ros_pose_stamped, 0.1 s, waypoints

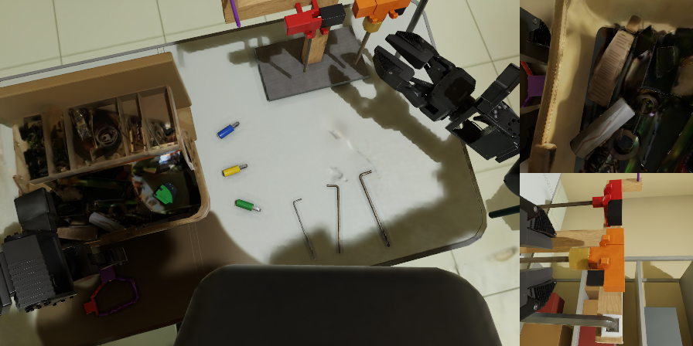R 482 -288 143, 84 54 1, 54 -84 -1, 22. L 226 327 -8, 2 0 -100, 17 -98 1, 46. Camera 156 24 780, 23 -5 -97, -23 -97 0
right_pose: {position: {x: 0.4818, y: -0.2881, z: 0.1431}, orientation: {x: -0.678, y: -0.194, z: -0.679, w: 0.204}}
right_gripper: {position: 0.0222}
left_pose: {position: {x: 0.2261, y: 0.3271, z: -0.0075}, orientation: {x: 0.996, y: 0.087, z: 0.012, w: 0.002}}
left_gripper: {position: 0.0462}

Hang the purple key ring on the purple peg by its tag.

right_pose: {position: {x: 0.4819, y: -0.2885, z: 0.1433}, orientation: {x: -0.679, y: -0.188, z: -0.680, w: 0.203}}
right_gripper: {position: 0.0229}
left_pose: {position: {x: 0.2254, y: 0.3260, z: -0.0148}, orientation: {x: 0.996, y: 0.087, z: 0.010, w: 0.002}}
